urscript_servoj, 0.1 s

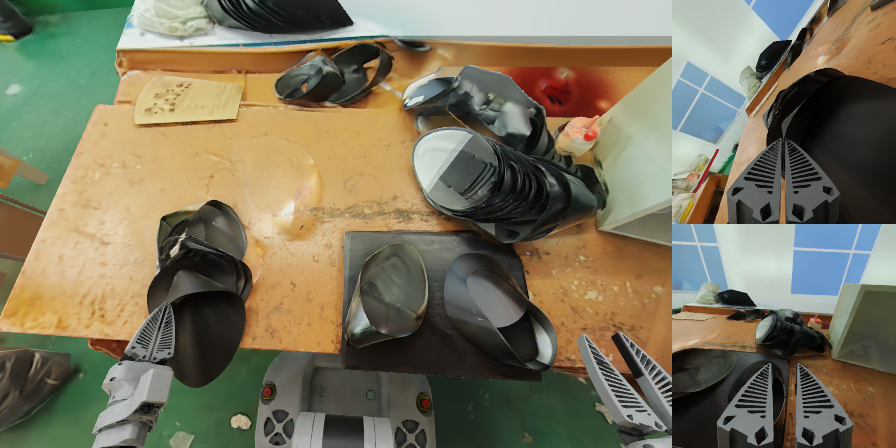R joints -111 2 47 -152 24 -29 33, 337 -391 197, 90 9 -43, 11 -99 3, 42. L joints 116 37 -7 -129 12 17 25, 355 399 60, 91 20 -37, -17 -64 -75, 2. Camera 334 -4 668, 36 6 -93, 6 -100 -4
servoj([-1.9395, 0.0356, 0.8195, -2.6506, 0.4204, -0.5084, 0.5767]) # right
rq_move(166) # right
servoj([2.0218, 0.6516, -0.1232, -2.2566, 0.2155, 0.2956, 0.4416]) # left
rq_move(250) # left

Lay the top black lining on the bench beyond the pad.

rq_move(162) # right
servoj([2.1464, 0.6297, -0.1322, -2.3300, 0.2525, 0.2754, 0.4867]) # left
rq_move(255) # left
